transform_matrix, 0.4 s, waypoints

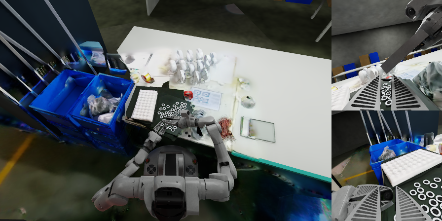R 526 26 207, 30 86 -41, 87 -42 -25, 33. L 522 44 178, 85 -53 9, -49 -83 -27, 22. Camera -129 -7 1376, 54 3 -84, 2 -100 -3
right matrix: 0.392 0.870 0.299 0.526 0.285 -0.424 0.859 0.026 0.875 -0.252 -0.415 0.207; gripper: 0.033
left matrix: -0.214 -0.488 0.846 0.522 -0.188 -0.830 -0.526 0.044 0.959 -0.272 0.085 0.178; gripper: 0.022

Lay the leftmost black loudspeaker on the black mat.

right matrix: 0.393 0.868 0.303 0.527 0.290 -0.429 0.855 0.012 0.873 -0.248 -0.420 0.216; gripper: 0.034
left matrix: -0.215 -0.488 0.846 0.522 -0.189 -0.829 -0.526 0.044 0.958 -0.273 0.086 0.178; gripper: 0.019
